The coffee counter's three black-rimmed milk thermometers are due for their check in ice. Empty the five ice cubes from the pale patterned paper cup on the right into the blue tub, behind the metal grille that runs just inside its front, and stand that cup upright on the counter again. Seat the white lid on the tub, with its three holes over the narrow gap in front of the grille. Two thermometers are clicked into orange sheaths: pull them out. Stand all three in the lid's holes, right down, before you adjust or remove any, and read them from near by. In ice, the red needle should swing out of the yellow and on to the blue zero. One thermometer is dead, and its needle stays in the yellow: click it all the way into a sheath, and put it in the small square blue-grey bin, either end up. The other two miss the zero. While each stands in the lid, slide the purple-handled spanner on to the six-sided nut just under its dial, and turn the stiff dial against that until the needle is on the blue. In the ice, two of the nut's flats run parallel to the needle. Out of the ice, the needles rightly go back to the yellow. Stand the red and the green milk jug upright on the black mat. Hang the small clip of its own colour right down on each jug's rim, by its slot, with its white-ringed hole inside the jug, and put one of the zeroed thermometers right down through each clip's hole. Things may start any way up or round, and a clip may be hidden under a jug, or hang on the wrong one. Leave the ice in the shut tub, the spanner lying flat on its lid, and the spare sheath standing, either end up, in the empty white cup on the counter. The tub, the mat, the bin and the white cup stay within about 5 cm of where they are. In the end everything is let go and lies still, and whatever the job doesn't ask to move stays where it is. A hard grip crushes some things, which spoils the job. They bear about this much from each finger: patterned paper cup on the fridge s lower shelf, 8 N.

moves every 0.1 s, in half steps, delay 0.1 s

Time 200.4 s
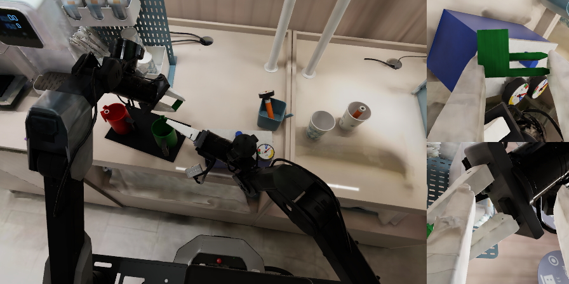C563 R472635332411476540505410457047 L476643350566573517559435547039

R500496498 L478464484476472486490
L478464484476472486490
L476464482476472486490
L476464482476472486490
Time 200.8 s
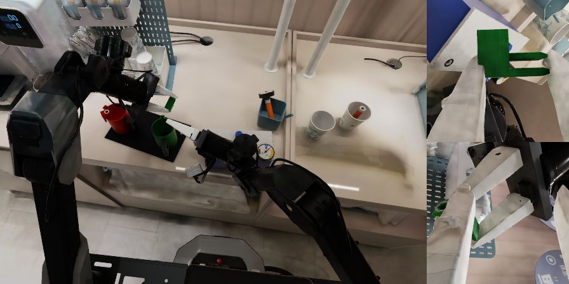C563 R472635332411476539505410456047 L473637347570570517541441570039

L483476490487484493490
L487478493491486493490
L487478491485482492490
L485476490487484491490
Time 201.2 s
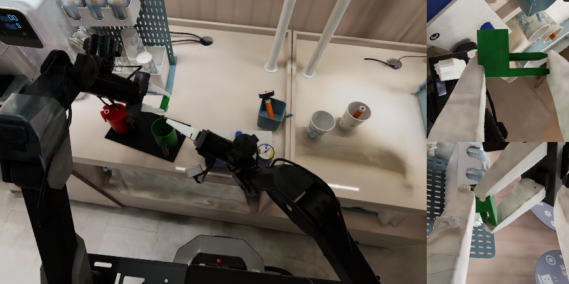C563 R472635331411476539505410456047 L471634344571568518530448580039

L489482495495490494490
L490484497496492496490
L490486497493490495490
L490484497491488495490
